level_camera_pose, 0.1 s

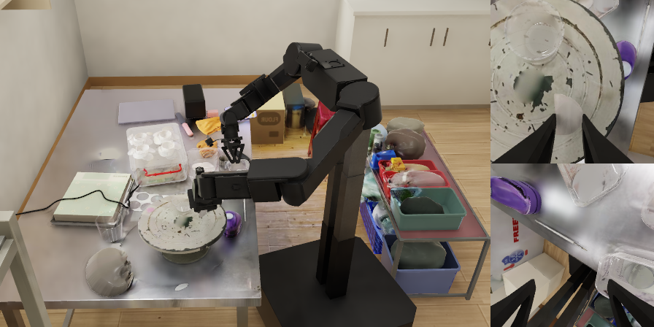R -41 1142 1690, 15 84 -52, -27 54 80, 77. L -139 1087 1322, -13 91 39, 97 3 24, 27. Camera 1278, 0 56 83, 100 0 0
R490785673515584448473554580077 L465772581487591539597503524027

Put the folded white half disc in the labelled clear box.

R485781665521567429479574564077 L473770591482577561597503525023
